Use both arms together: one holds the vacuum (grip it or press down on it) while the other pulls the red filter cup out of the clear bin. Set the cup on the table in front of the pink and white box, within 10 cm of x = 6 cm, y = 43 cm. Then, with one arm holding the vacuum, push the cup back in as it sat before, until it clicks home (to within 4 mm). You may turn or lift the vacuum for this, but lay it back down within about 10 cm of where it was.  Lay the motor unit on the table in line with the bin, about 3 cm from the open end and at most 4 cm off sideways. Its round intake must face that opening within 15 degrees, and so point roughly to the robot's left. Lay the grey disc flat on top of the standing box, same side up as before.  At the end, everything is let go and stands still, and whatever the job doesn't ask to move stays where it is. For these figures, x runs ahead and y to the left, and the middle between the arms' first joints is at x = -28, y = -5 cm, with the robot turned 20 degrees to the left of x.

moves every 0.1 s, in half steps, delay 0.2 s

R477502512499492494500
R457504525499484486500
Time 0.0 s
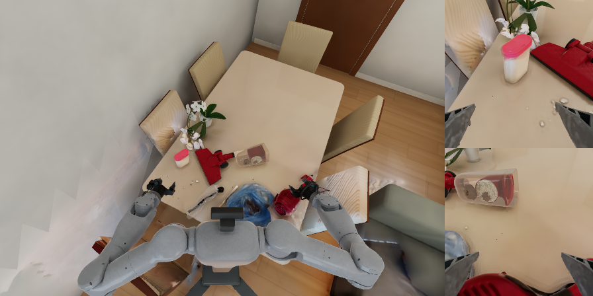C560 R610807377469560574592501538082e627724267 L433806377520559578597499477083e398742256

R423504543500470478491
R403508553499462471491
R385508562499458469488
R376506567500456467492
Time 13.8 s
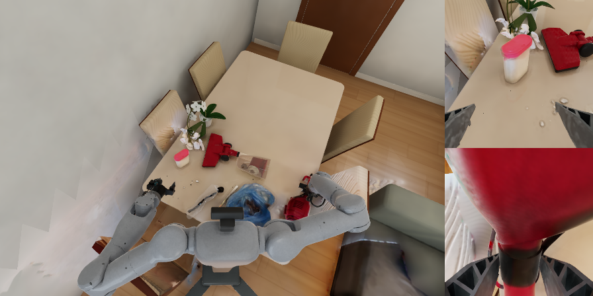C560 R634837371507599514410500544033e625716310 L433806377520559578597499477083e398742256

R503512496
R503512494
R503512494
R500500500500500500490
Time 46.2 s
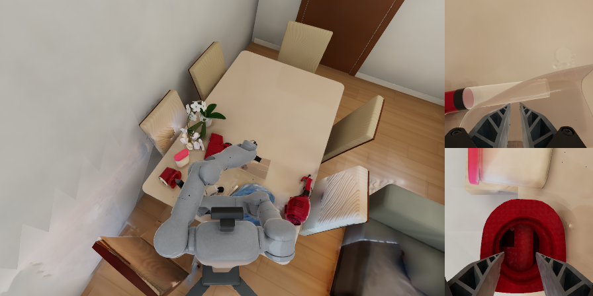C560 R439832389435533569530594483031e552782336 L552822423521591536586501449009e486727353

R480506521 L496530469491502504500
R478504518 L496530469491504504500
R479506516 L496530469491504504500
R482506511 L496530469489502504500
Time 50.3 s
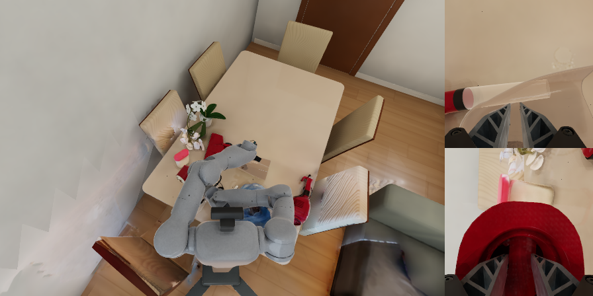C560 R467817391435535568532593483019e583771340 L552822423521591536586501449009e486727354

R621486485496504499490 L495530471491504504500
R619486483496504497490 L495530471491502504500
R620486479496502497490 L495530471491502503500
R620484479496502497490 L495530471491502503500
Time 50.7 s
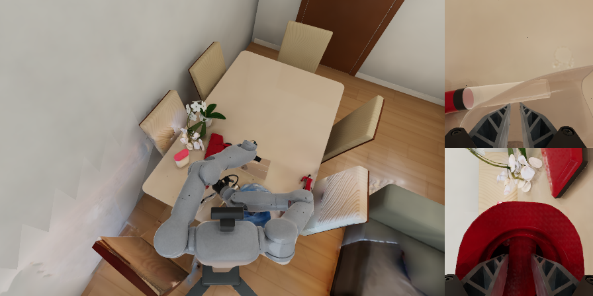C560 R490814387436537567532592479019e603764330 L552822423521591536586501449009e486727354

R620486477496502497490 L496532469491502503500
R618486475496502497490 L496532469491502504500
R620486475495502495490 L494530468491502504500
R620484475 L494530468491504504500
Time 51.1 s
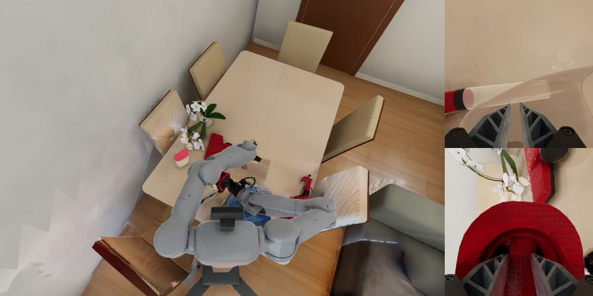C560 R509811381435539565533592477019e618753318 L552822423521591536586501449009e486727354

R622486477496502497490 L496532469491504504500
R622490477497502495490 L496530469491502504500
R623490482497502495490 L494530468491502504500
R621490481494500497490 L494530468489504502500
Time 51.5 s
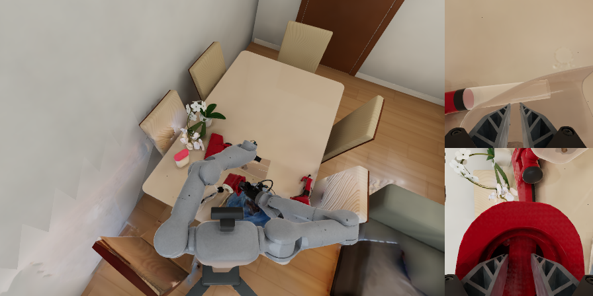C560 R532809375435543563534590475019e628738301 L552822423521591537586501449009e486727353

R626494488497500495490 L496530469489504502500
R627494493497500493490 L494530468491502504500
R623498492497498495490 L494530468491502504500
R621498494497496495490 L496530469491502504500
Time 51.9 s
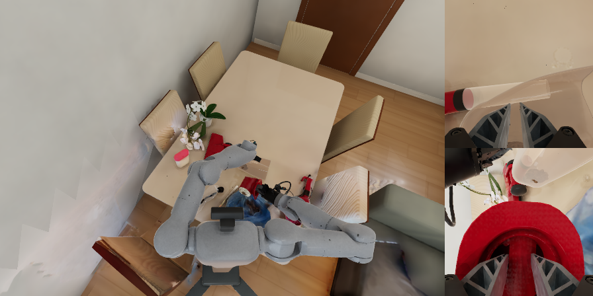C560 R554807370433546559536589472019e630726285 L552822423521591536586500449009e486727354

R600500496497498495490 L496530469491504504500
R579496500499500496490 L496532469491504504500
R542496502 L496532469491502504500
R517498505 L496532469491502504500
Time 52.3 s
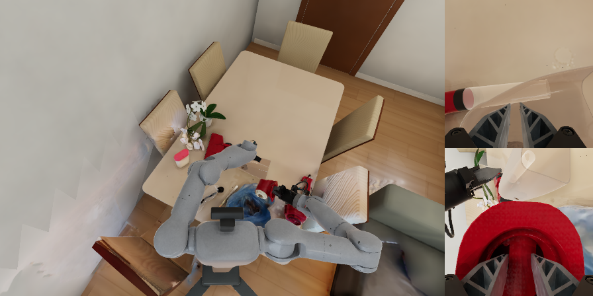C560 R575807367432549555539587470019e629721278 L552822423521591536586501449009e486727354

R501496504 L496532469491502504500
R501496504 L494532468491504503500
R501498504 L494530468491504503500
R501498504 L494530468489502504500
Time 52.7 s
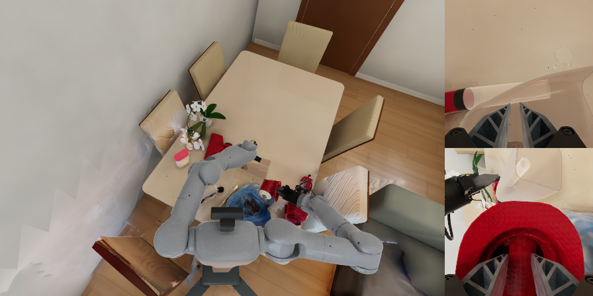C560 R578807367433550555540587470019e629720277 L552822423521591537586501449009e487727353

L494530468489502504500
L496530469491502504500
L496530469491502504500
L496532469491502504500
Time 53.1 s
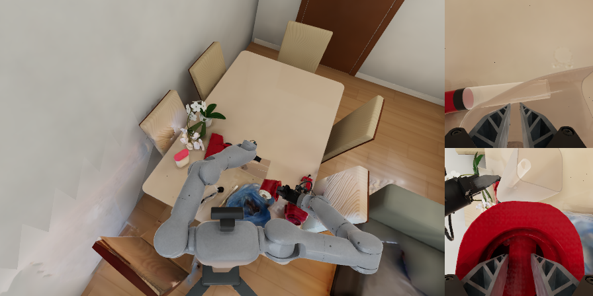C560 R578807368433550555540587470019e629721277 L552822423521591536586500449009e486727354

L496532469491504504500
R523502510498500500490 L496532469491504504500
R547504523496502497490 L496530469491502503500
R574506538495504495490 L496530469491502503500
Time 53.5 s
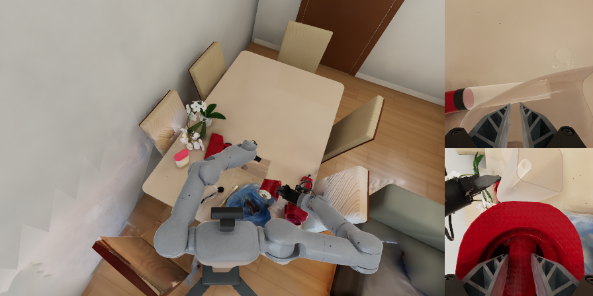C560 R579807368433550555540587470019e629721278 L552822423521591536586501449009e486727353

R587510544493502495490 L494530468491502504500
R588520555493502495490 L494530468491504504500
R578528561494502497490 L496530469491504504500
R557542569494498499490 L496530469491504504500
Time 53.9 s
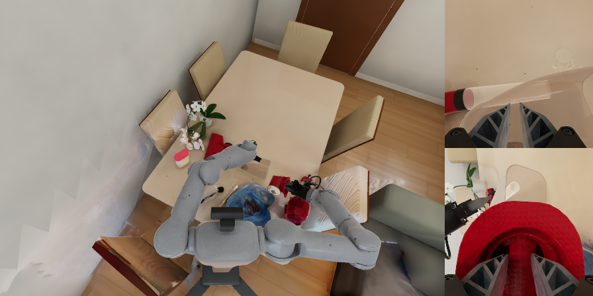C560 R594809375435554553541584465019e630724282 L552822423521591537586501449009e486727354

R540552572494496499490 L494530468491502504500
R517558574496494501490 L494530468491502504500
R507562572495494503490 L496528469491504504500
R481558558497496506490 L496528469491504504500
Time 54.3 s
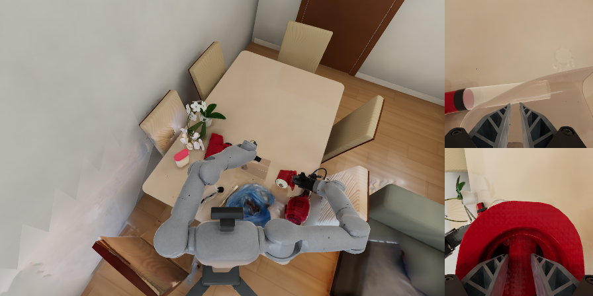C560 R606817389435557551543582462019e629734296 L552822423521591537586501449009e486727354

R462554544499498506490 L496528469491504504500
R446542527501500506490 L494528468491502504500
R443530520501500506490 L494530468491502504500
R443522514501500506490 L496530469491504504500
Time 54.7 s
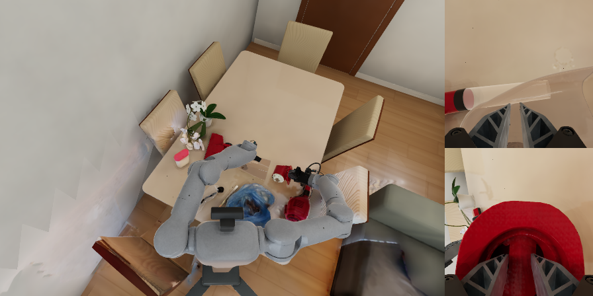C560 R602827401432554550540584463019e625744310 L552822423521591537586501449009e486727354

R446514517501500506490 L496530469491504504500
R449510513501500508490 L496530469491504504500
R450508515504500511490 L496530469491502504500
R453512512507502516490 L496530469491502504500
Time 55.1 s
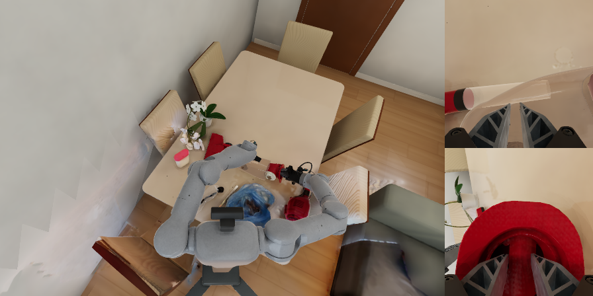C560 R592830405430550552536586464019e623748313 L552822423521591537586501449009e486727354

R459514513507504519490 L496530469489504502500
R464516510505502519490 L496530469489504502500
R464512510507502518490 L496530469491502504500
R464512508504502513490 L496530469491502504500
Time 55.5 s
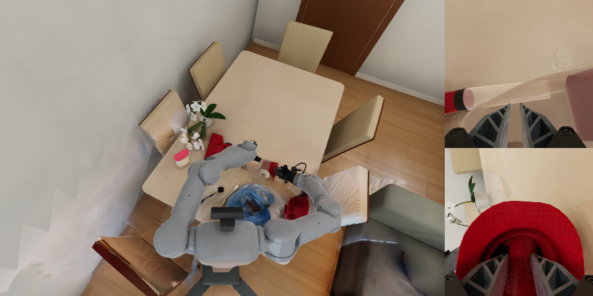C560 R584831409426538556524592469019e620753317 L552822423521591536586501449009e486727354

R468512506501502508490 L496530469491502504500
R472506509 L496530469491502503500
R474504508e494498513 L496532469491502503500
R475502506e496496513 L496530469489504504500
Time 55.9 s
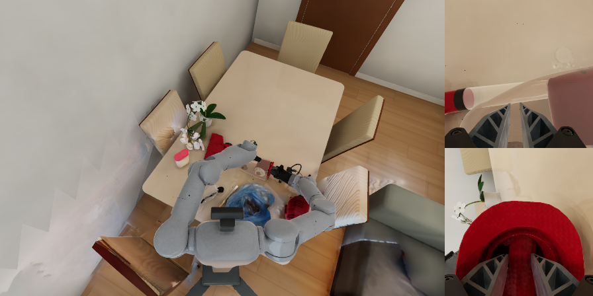C560 R577832411425531558516594471019e616757319 L552822423521591537586501449009e486727353

R474500508 L494530468489504504500
R476502508 L496530469491502504500
R472502507 L496532469491502503500
R481502503 L494540464491502504500e500512500
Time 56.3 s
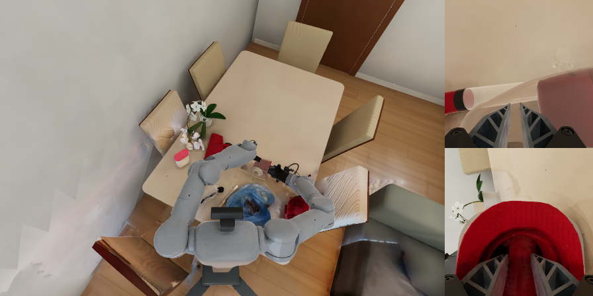C560 R574833412425531558516594471019e616757321 L552822423521591536586501449009e486727354

R494502501 L496538469491502504500
L496536469491502504500
L494534466489504504500
L494534464489504504500
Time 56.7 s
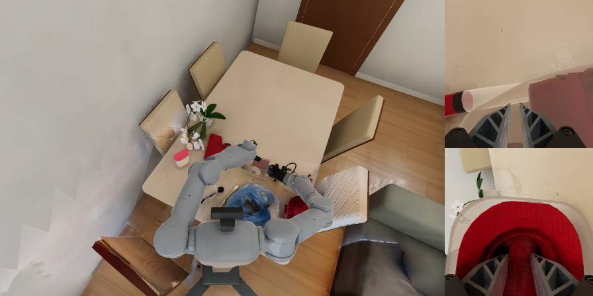C560 R571833413424530558516594471019e615758322 L552822424521591537586501449009e487727353

L494532466491502504500
L494532466491502504500
L494532466491504504500
L494530466489504504500
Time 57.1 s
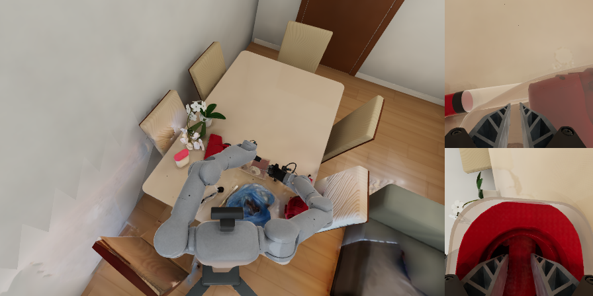C560 R571833413424530558516594471019e615758322 L552822423521591537586501450009e487727353

L494530466489504504500
R494500499 L494528466489502504500
R490500500 L494528466491502503500
R487500502 L494528466491504503500
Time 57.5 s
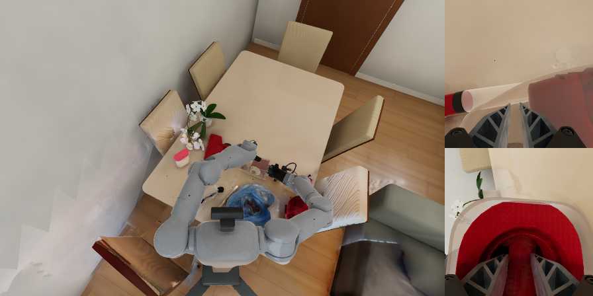C560 R571833413424531558516594471019e615758322 L552822423521591536586501449009e486727353

R487498504 L496528469491504504500
R491498503 L496528469491502504500
R489498502 L496530469491502504500
R487498502 L495530471491502504500
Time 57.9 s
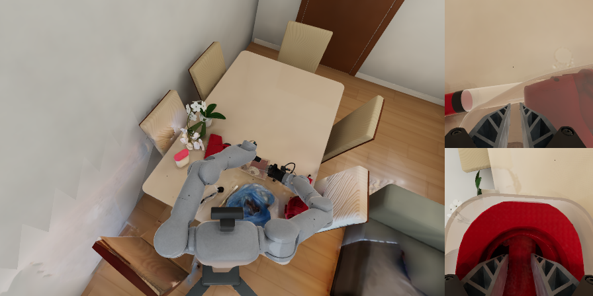C560 R569834413424531558516594471019e615758322 L552822423521591537586501449009e486727354

R489498502 L495530471491504504500
R489498502 L495530471491504503500
R486496501 L495532471491502503500
R486496501 L496532469491502503500
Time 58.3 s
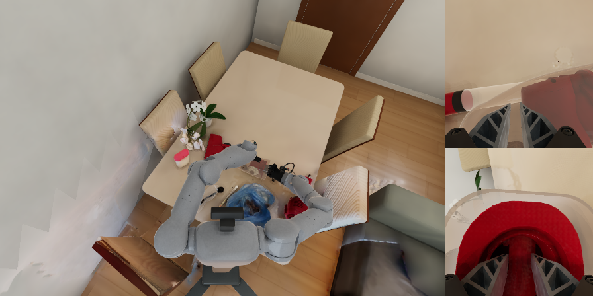C560 R568834414425531558516594471019e615758322 L552822423521591536586501449009e486727354

R486496501 L496530469491502504500
R486496499 L497530469489502504500
R486496499 L497530469489502504500
R488498500 L497530469491502503500
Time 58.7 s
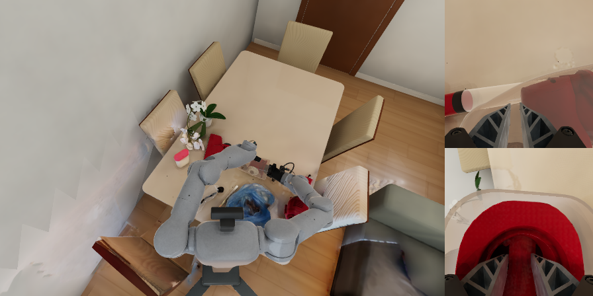C560 R568834414425531558516594471019e615758322 L551822423520591537586501449009e486727354

R488496500 L497530469491504503500
R488496500 L498530467491504503500
R488496500 L498530467491502503500
R488496500 L498528467491502503500
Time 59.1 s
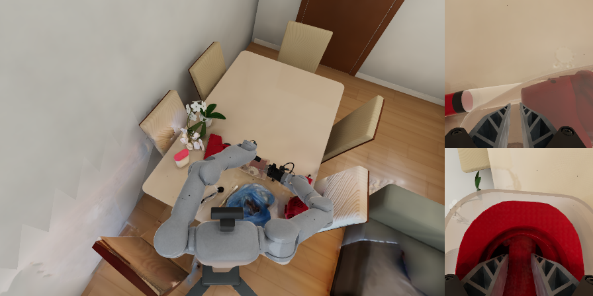C560 R568834414425531558516594471019e615757322 L551822423520591536586501449009e486727353

R488496500 L498528467489504502500
R488496500 L498528467489504502500
R488496500 L498528467489504502500
R488496500 L498530467491502503500
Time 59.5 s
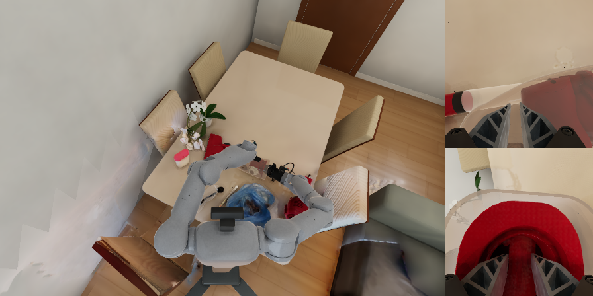C560 R568834414425531558516594471019e615757322 L551822423520591537586501449009e486727354

R488496500 L498530467491502504500
R488496500 L498530467491504504500
R494500499500498502514 L498530467489504502500
R502502500500500500506 L498530467489504502500
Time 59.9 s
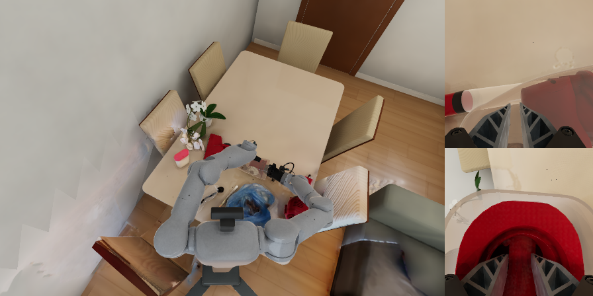C560 R568834414425531558516594471019e615758322 L551822423520591537586501450009e486727354

R511500494 L498530467489502502500
R522496490 L498530467491502504500
R534494482 L498530467491502504500
R539494475 L498530467489504502500
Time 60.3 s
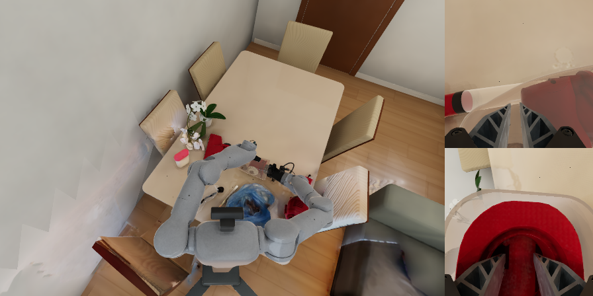C560 R568833413425531558516594471025e615757321 L551822423520591537586501449009e486727354

R543490467 L500520476489504502500
R541486463 L503510484489502502500e515506495
R539482464498500500507 L505492493493502503500
R537482464498500500507 L508476499
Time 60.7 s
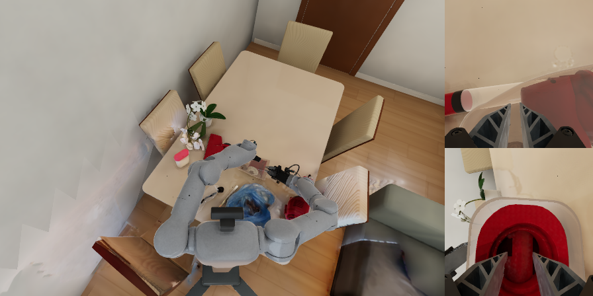C560 R576830408425531558516594471025e619754317 L551822423520592534586500449009e487726353

R522490478 L500452500
R510498492 L488432500
L464432485
L448438472
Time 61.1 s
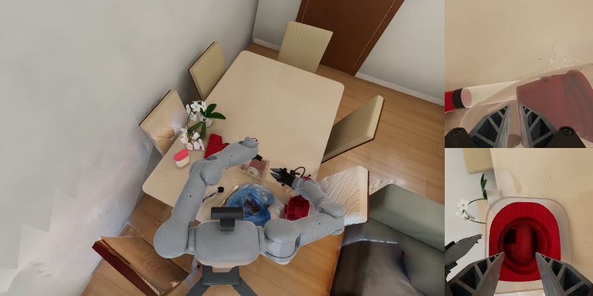C560 R581828404425531558516594471031e622751314 L551815421520593532585500448009e486720353

L448450470
L459458478e441456501
L477478490e463484503
L494492497
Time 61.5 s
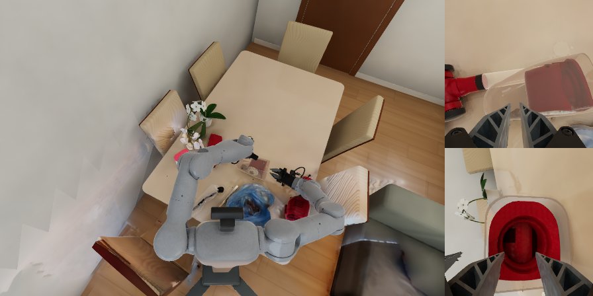C560 R581828404425531558516594470031e622751314 L543805416519593532585501448009e478708353

hold
hold
hold
hold
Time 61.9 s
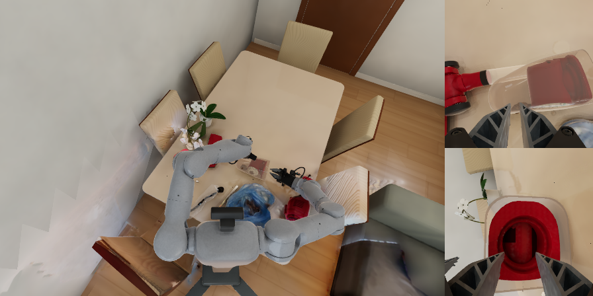C560 R581828404425531558516594470031e622750314 L542804415520593532585500448009e472705353

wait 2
R510498492508486487500 L477496490502498498507
R521496484517472475500 L455492480504498499507
R539488485527462464508 L421486467505498497516
R546486480533452455508 L400484457507496495513
R550484483533450453509 L383484450509494496520
R548482484533450453506 L378482445509496497514e379462462
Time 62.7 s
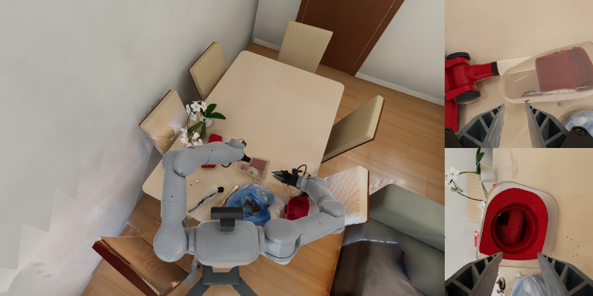C560 R586828397419543540546589496038e622748315 L528801410522590537586500450027e459699350

R548482484533448453508 L374484445507496497520e372472452
R546480484535448455506 L378484445507494493514
R546480484534446457506 L375490449509494494517
R542480481532444459500 L375492451509494494511
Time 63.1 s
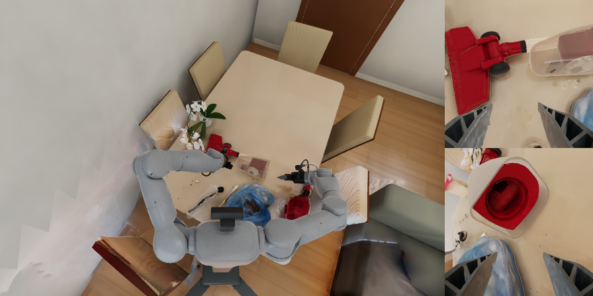C560 R596827391426564521566564538048e623742316 L503797399523587544588501452053e435692341

R542480483531444461505 L372498452507492493512
R540480483531442463500 L374502457507492493507
R538480482531440463500 L373508461507492493508
R536480482529438465500 L372510465507492493505e394558367
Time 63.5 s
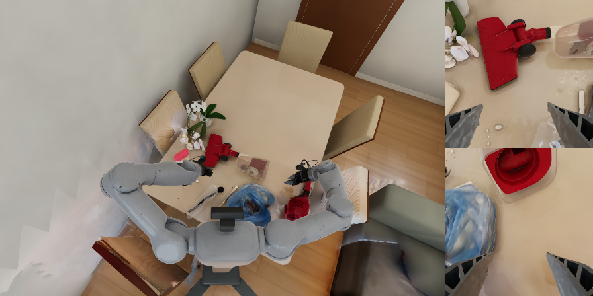C560 R604825386440580509559536573053e625737315 L481796391525582551589502454068e415692326

R536482482528438467500 L370514466507492493500e410568358
R536484482526436466500 L375516471508492489500
R536484482526436466505 L372520475510492492500
R533484484524436468505 L364520479511490496500
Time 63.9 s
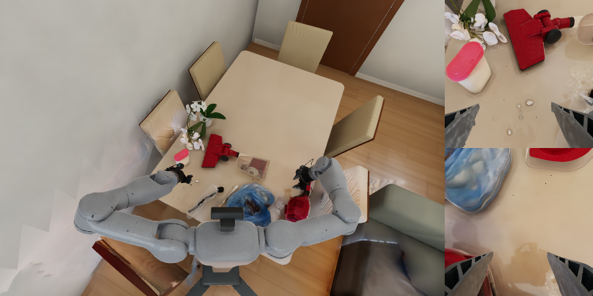C560 R612823381462592502522507597054e627733309 L455799384526578557590501457074e398699302

R532486479522434469500 L364522477507492497500
R532486481522432469500 L370522476506492499500
R532486481522434469500 L396518481506494501500
R530486481521434471500 L420516483502496500500
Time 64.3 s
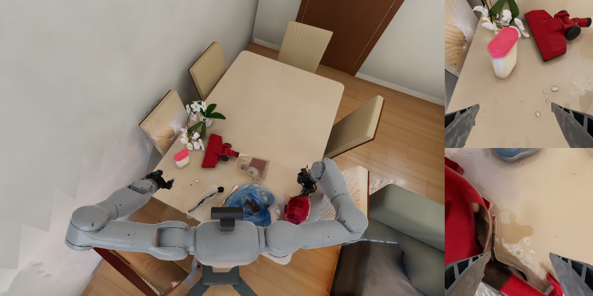C560 R622821375488599505465491593058e629731299 L428803380528571565592499461074e398696291

R530486479521434471500 L455508492
R532486479522434469500 L480504496
R531498477517436473500
R531512477513438474500
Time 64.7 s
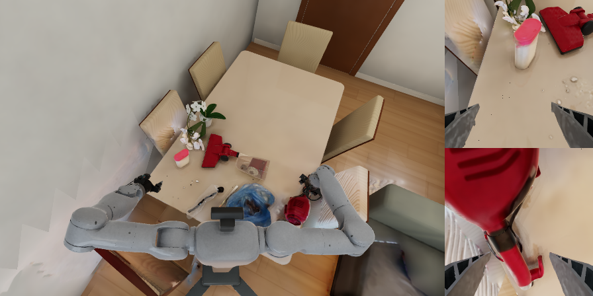C560 R628819372504598517426492567058e630730289 L418805378527570566593499462074e398695290

R519536485502466488500
R505554493491492503500
R503536505494498501500
R499512504
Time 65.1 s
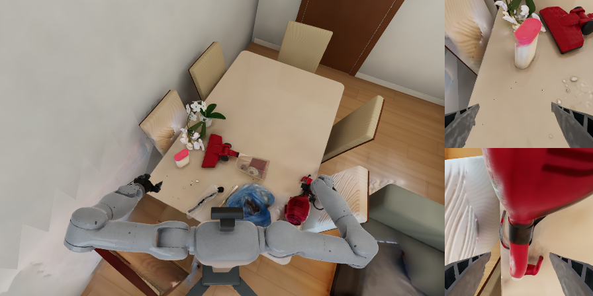C560 R633823369510596526407500538058e630730281 L418805378527570566593499462074e398695290

hold
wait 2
R503520509497502504500
R504540513493504505500
R504548511489502502493
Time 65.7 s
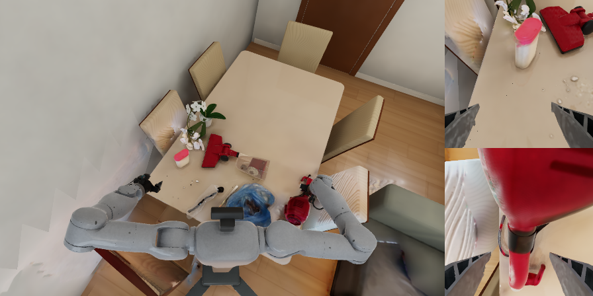C560 R634827370509597524407500537058e630730286 L417805378527570566593499462074e398695290

R500546510491500503493
R500542510493500505493
R501542506491500504500
R499524504494498501460
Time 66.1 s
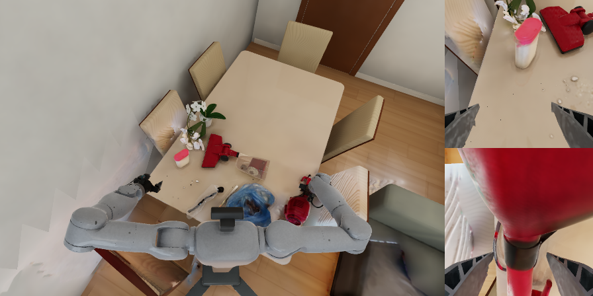C560 R635836372507598518408500539051e630731294 L417805378527570566593499462074e398695290

R498508502498498500460
R498502500500500500466
R500500500500500500468
R500500500500500500468
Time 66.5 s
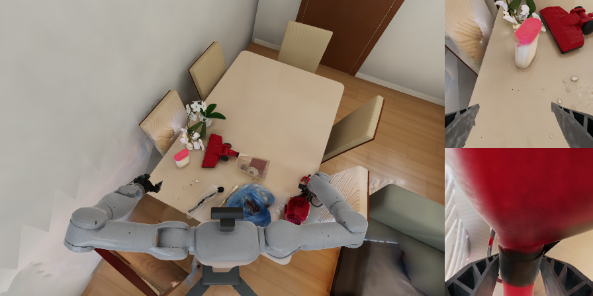C560 R635840372506599515408500538033e629732299 L417805378527570566593499462074e398695290

R500500500500500500468
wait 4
R504490501500510502490
R508480501498520502490
R513480508497530504490
R516486515497536504490
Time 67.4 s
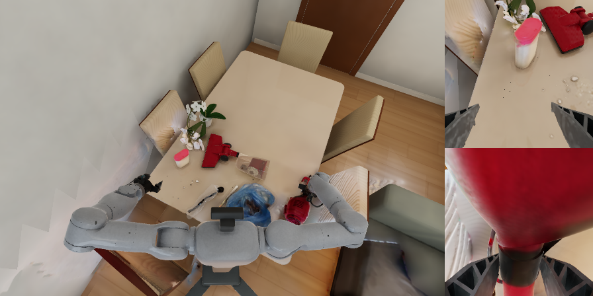C560 R635839371507599513410501543033e629732299 L417805378527570566593499462074e398695290

R515490519497536504490
R513492521497536506490
R513492519497536506490
R513494519497536506490
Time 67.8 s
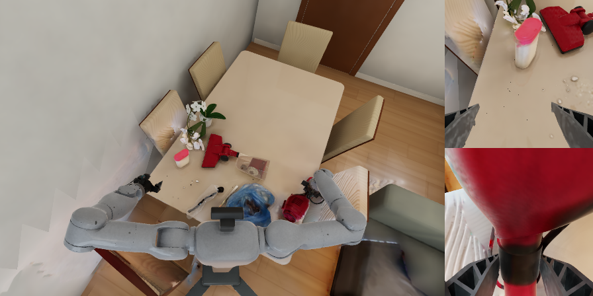C560 R638838372506600506426500567032e629733303 L417805378527570566593499462074e398695290

R513496517497536506490
R513494519497536506490
R511494520499536506490
R509496520499536506490
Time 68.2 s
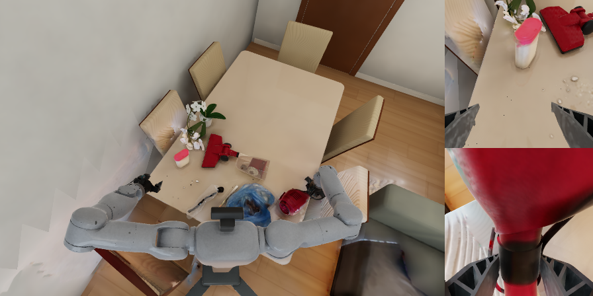C560 R641838373503600501444501583032e627733307 L417805378527570566593499462074e398695290

R505496517499536506490
R501496518501536506490
R497494518501536506490
R495494517501538506490
